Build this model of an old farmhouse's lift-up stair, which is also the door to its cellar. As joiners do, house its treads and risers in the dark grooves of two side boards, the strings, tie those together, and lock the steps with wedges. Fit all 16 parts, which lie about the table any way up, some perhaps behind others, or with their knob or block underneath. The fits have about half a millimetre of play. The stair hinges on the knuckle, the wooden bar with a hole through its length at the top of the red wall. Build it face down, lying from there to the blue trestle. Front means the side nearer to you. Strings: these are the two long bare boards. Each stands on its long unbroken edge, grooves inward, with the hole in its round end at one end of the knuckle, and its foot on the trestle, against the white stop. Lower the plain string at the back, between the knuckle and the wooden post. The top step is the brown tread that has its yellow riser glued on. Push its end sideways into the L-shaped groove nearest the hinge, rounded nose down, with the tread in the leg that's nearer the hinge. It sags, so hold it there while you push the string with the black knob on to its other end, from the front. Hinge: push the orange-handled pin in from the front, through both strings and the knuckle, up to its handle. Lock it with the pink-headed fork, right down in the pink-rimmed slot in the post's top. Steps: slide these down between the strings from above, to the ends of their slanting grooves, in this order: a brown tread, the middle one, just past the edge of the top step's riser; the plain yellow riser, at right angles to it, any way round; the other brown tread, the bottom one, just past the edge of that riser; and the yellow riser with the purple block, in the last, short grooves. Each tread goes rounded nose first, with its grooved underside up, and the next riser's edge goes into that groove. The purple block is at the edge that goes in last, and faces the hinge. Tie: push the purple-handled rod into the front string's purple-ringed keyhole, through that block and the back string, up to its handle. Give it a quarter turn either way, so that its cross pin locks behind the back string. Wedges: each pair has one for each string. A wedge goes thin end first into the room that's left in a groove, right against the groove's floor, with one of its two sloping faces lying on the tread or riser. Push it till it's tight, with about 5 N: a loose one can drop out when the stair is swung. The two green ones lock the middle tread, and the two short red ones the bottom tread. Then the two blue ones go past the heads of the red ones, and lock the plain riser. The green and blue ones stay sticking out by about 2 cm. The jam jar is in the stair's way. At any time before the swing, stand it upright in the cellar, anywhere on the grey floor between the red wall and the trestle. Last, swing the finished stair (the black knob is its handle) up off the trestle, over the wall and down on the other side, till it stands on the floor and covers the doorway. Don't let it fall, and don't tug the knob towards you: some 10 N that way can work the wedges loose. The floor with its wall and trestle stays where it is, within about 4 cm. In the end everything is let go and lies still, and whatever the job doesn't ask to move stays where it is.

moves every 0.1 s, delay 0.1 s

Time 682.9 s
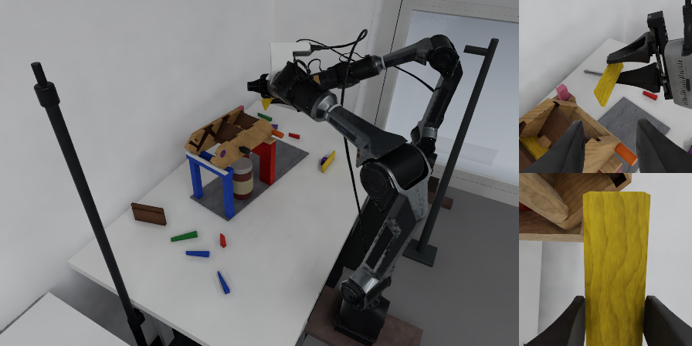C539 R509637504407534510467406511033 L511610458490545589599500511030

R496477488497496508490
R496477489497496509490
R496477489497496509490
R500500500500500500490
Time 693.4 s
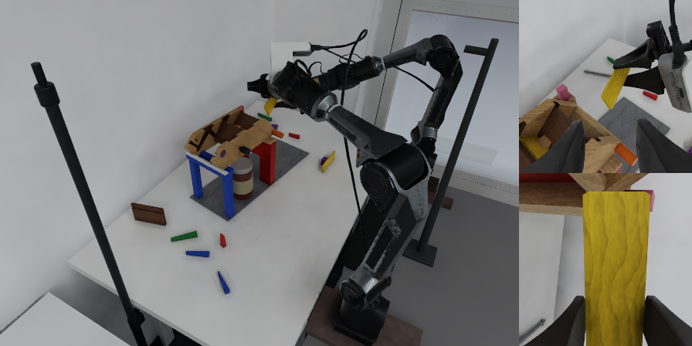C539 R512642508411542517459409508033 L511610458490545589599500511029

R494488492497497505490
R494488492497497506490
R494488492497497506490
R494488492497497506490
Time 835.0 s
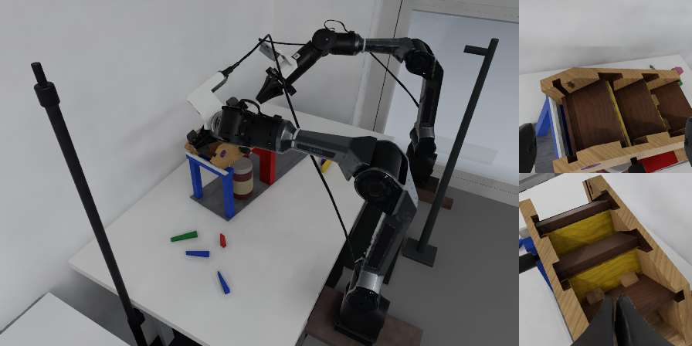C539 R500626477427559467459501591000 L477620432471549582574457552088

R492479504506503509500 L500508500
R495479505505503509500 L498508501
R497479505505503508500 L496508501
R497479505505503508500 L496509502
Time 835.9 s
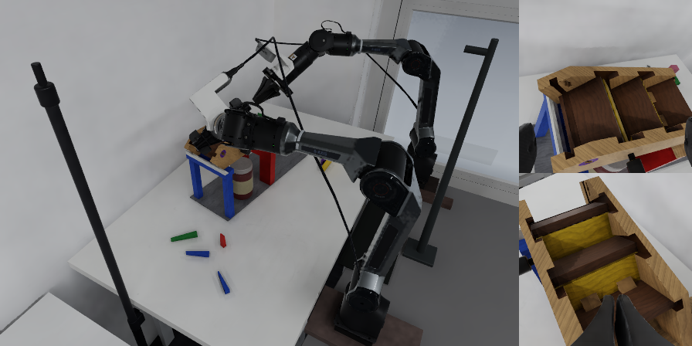C539 R499626476427560468459499591000 L478620431471547583575457550088

R498479505504503509500 L496508502
R498479505504503509500 L496507502
R498479505504503508500 L497506501
R498479505504503508500 L498506501
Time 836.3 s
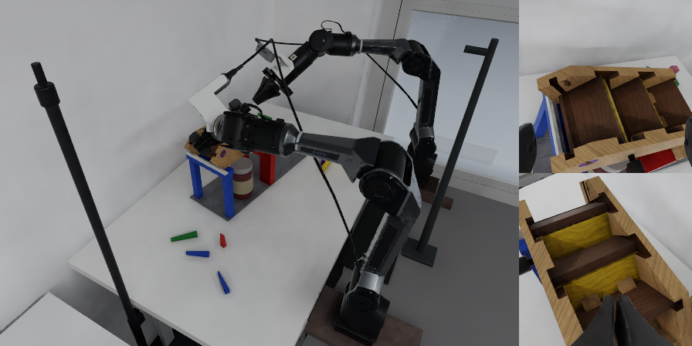C539 R499626476427560468459499591000 L478621432471547583575456550088

R498479504504503508500 L498505501
R498479504504503509500 L498505501
R498479505504503509500 L498504501
R498479505504503509500 L498504501
R498479505505503508500 L498505501
R498479505504503508500 L498504501
R498479505504503509500 L498504501
R498479505504503509500 L498504501
R498479505504503509500 L498504501
R498479505504503508500 L498504501
R498479505504503508500 L498504501
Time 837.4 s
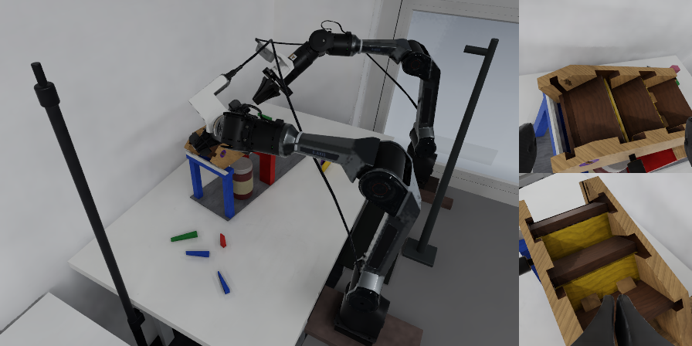C539 R499626476427560468459499591000 L477622432471547583574456551088

R498479505504503509500 L499502501
R498479504504503509500
R498479505504503508500
R498479505504503508500
R498479505504503509500
R498479505504503509500
R498479505504503508500
R498479505504503508500
R498479504504503509500
R498479504504503509500
R498479505504503509500
R498479505504503508500
R498479505504503508500
R499479505504503508500
R499479505504503508500
R500500500500500500500
hold
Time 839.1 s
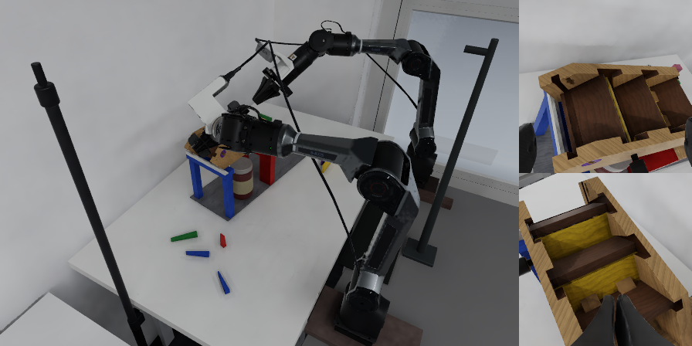C539 R499627476427560468459500591000 L477622432471547583574456551088

R500496500
R499486503502502505500
R499481504503502507500
R499481504503502507500
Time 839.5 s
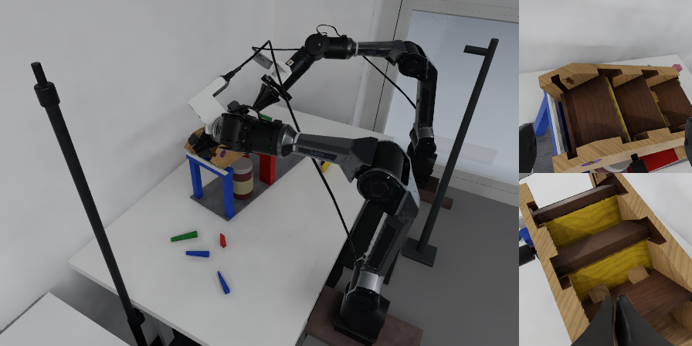C539 R499631475431564465458504591000 L477622432471547583574456551088

R499481504503502507500
R499481504503502507500
R499481504503502507500
R499481504503502507500
R500483504503502506500
R500489503502501504500
R500495501
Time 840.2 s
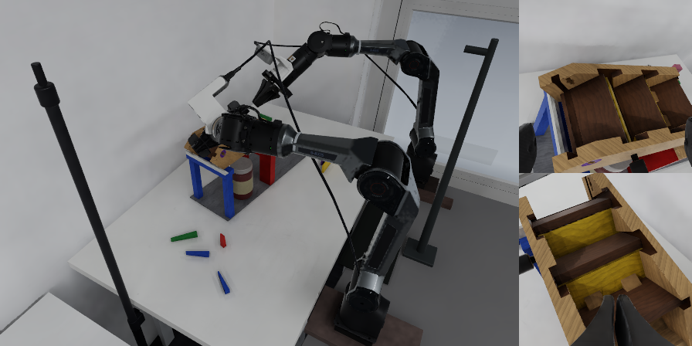C539 R499628476428561467459501591000 L477622432471547583574456551088

hold
hold
hold
hold
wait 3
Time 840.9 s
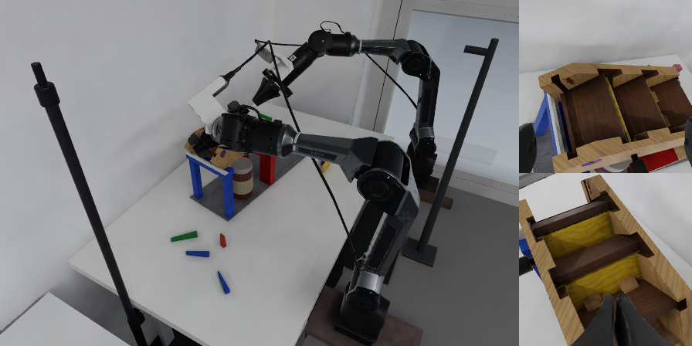C539 R499627476427560467459500591000 L477622432471547583574456551088

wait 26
R491501495503500501500 L508500496501501502500
R482502490506499502500 L516500491502502505500
R472504483509499503500 L527502486503504508500
R466510479510500503500 L533502483503504511500
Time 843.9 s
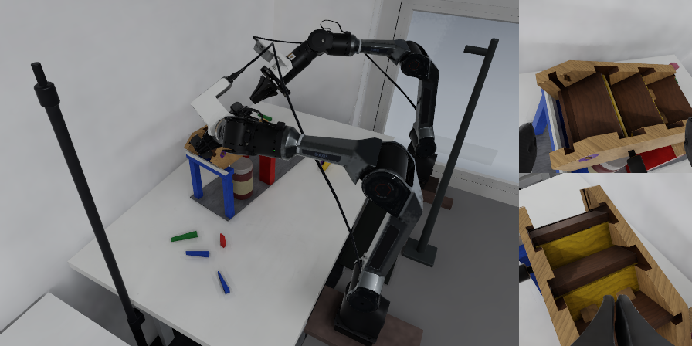C539 R496625474425559470458494591000 L480622430471546584575457549088

R466512477510500504500 L534504483504504512500
R469510479508500504500 L531505484504503511500
R474506483507500505500 L526507487503503510500
R479502487506501505500 L520507491502503507500
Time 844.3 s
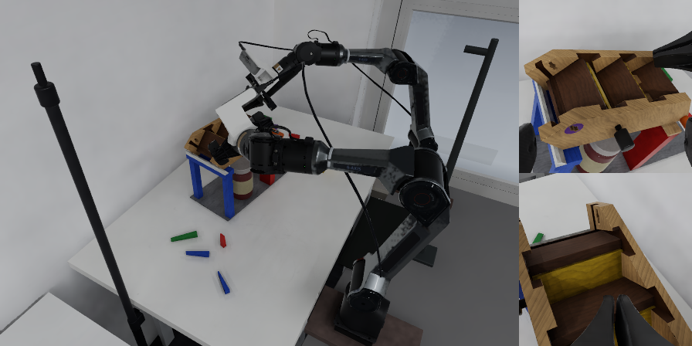C539 R485629464424560474456482588000 L490623424468537587582466545088

R483502491505501504500 L517508493501502505500
R486501493504501504500 L515508495501502504500
R488501494503501504500 L514509496501502503500
R490500495502501504500 L512509497501502502500
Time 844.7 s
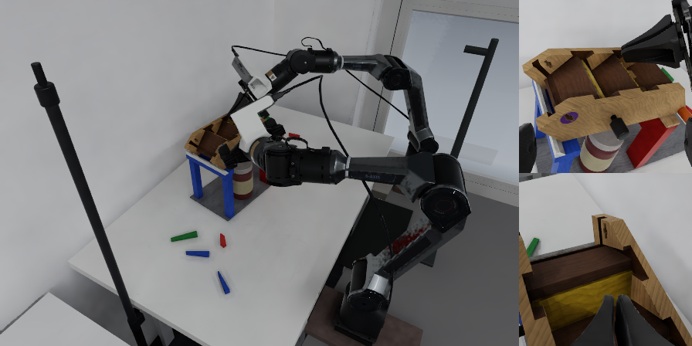C539 R481631461423559476456477587000 L494624422465533588585471545088

R491499496502501504500 L511509497
R491498496502501504500 L510509497501502501500
R491498496502501504500 L511509498
R491497497502501504500 L510509499501503501500
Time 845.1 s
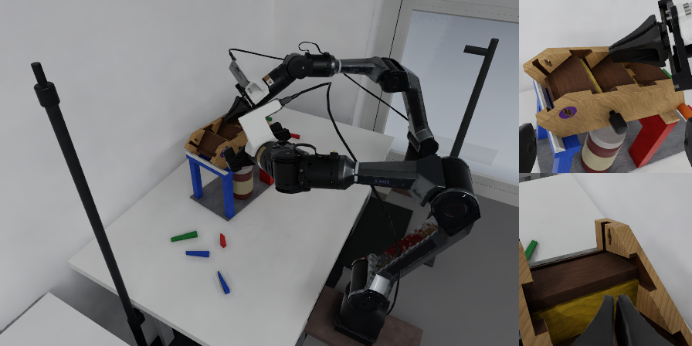C539 R479632459422558476456476586000 L495624421464531588585474545088

R493496499502501503500 L508508500500503499500
R495495501502501503500 L506508501500503499500
R497495503501501503500 L505508502500503498500
R498495503 L505508502500503498500
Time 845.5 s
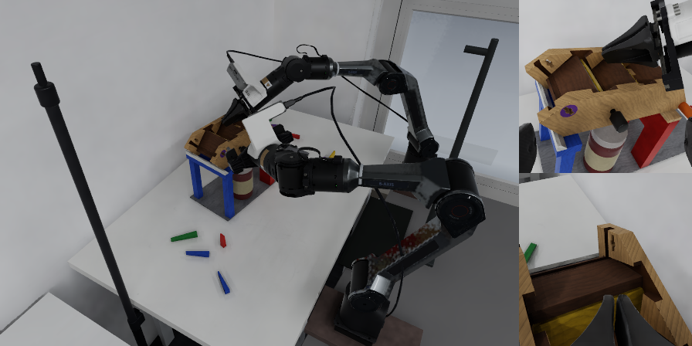C539 R478633458422558477456475586000 L496624420462530588586475545088

R498495503 L505508502500503497500
R498495502 L505508502500503497500
R498495502 L505508502500503497500
R498495502 L506508502500503497500
R498495503 L506508502500503497500
R498496503 L506508502500503497500
R498496502 L506507502500503497500
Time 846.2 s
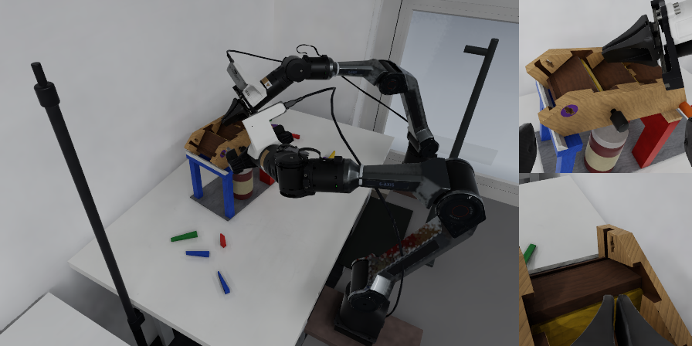C539 R478633458421557477456474586000 L496625420462530588586476545088

R499496502 L505508502500503497500
R499497502 L505506503500503497500
R499497502 L505505503500503498500
R499497502 L505505503500503498500
R499497502 L505505503500503498500
R499497502 L505505502500503498500
R499497501 L505505502500503498500
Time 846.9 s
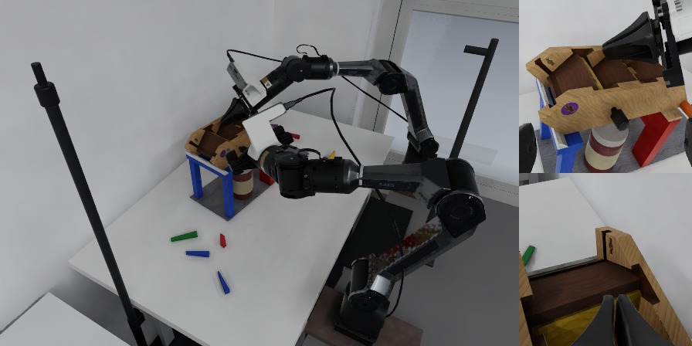C539 R478632458421557477456474586000 L496625420462530588586475545088

R500498501 L505505503500503498500
R500498501 L505505503500503498500
R499498502 L505505503500503498500
R499497502 L505505502500503498500
R500498502 L505505502500503498500
R500498502 L505505503500503498500
R500498502 L505505503500503498500
R500497501 L505505503500503498500
R500497501 L505505502500503498500
R500497501 L505505502500503498500
R500497502 L505505503500503498500
R499497502 L505505503500503498500
R500497502 L505505503500503498500
R500497501 L505505502500503498500
R500497501 L505505502500503498500
R500497501 L505505503500503498500
R500497501 L505505503500503498500
R500497502 L505505503500503498500
R500497502 L505505502500503498500
R500498501 L505505502500503498500
R500498501 L505505503500503498500
R500498501 L505505503500503498500
